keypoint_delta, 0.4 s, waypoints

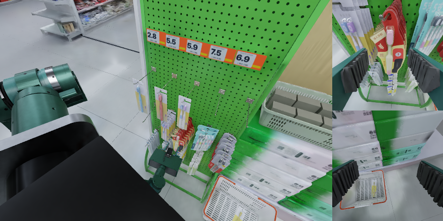R 732 765 30, 50 67 55, 73 2 -69, 80. L 43 813 449, 34 35 87, 92 6 -39, 54. Base. Head 42 48. Camera 1601, 0 74 67, 100 -1 0

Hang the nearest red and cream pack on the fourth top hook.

R500500500 L511506521489499504511501495 B500500500 E500500
